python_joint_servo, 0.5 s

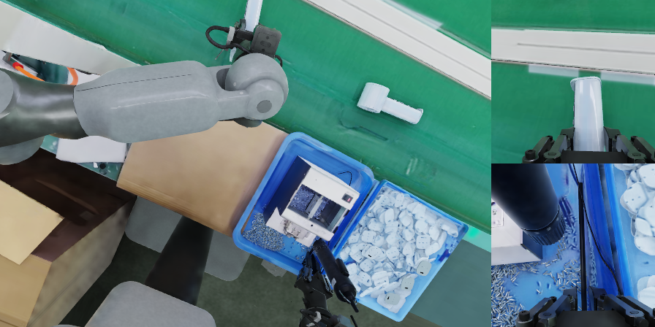R joints 39 -19 -138 137 85 -7 41, 172 -299 18, 35 4 -94, -11 -99 -8, 16. L joints 2 -72 53 -73 -111 17 -77, 618 94 51, 52 26 -81, 23 -96 -16, 33. Camera 436 30 760, -15 -9 -98, 43 -90 1
right.servo_j([0.680, -0.326, -2.408, 2.384, 1.485, -0.123, 0.724])
right.gripper.move(0.016)
left.servo_j([0.043, -1.253, 0.927, -1.266, -1.938, 0.296, -1.343])
left.gripper.move(0.033)

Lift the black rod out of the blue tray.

right.servo_j([0.707, -0.314, -2.445, 2.378, 1.484, -0.109, 0.727])
right.gripper.move(0.017)
left.gripper.move(0.000)
